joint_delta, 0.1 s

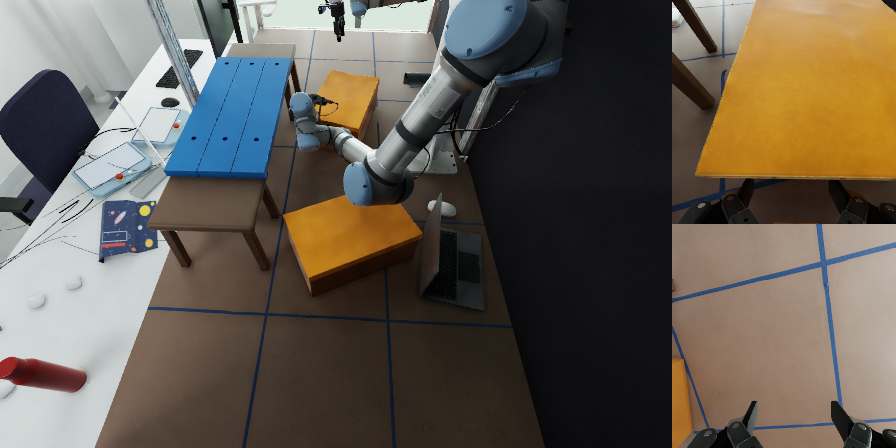R joints 79 -98 103 -95 143 18, 401 -710 166, -16 14 -98, -21 -97 -10, 87. L joints -38 -137 -68 -138 -134 23, 484 2 95, -15 -51 -85, -96 26 1, 88. Camera 378 1113 1013, 1 -56 -83, -100 -3 1

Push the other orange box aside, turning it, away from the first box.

R476514501484511530500 L505466531503496523500
